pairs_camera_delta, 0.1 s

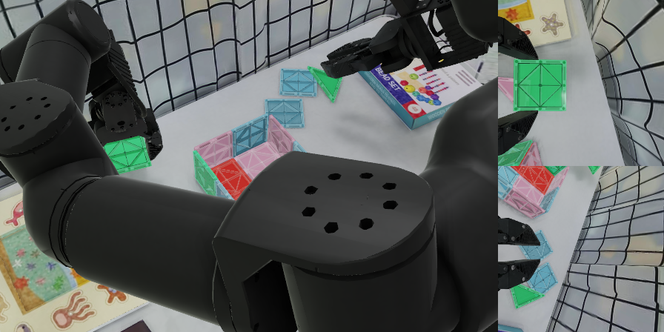R 147 -181 1075, -65 10 75, 52 -66 54, 21. L -205 -11 1041, -7 47 88, 95 -25 20, 74. Camera 872, 0 -64 -77

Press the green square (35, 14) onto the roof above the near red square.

R: position x=+0 y=+0 z=+0 rotation rx=+0.0 ry=+0.1 rz=+0.0 grip=+1 | L: position x=+36 y=-2 z=-15 rotation rx=+1.6 ry=-0.1 rz=-1.9 grip=-10
